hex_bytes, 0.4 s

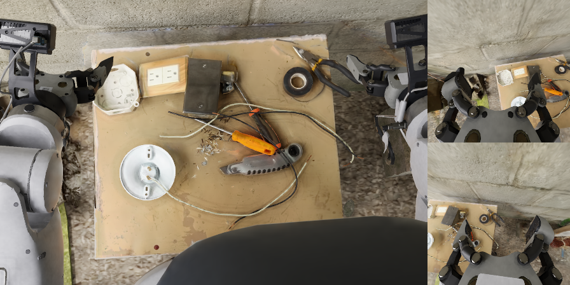R 270 813 276, -15 57 81, 98 1 18, 121. L -222 794 260, 7 57 82, 100 0 -9, 121. Camera 1065, 0 99 16, 100 0 0

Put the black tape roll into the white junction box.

8008008008008008000007929A88B376278389F723
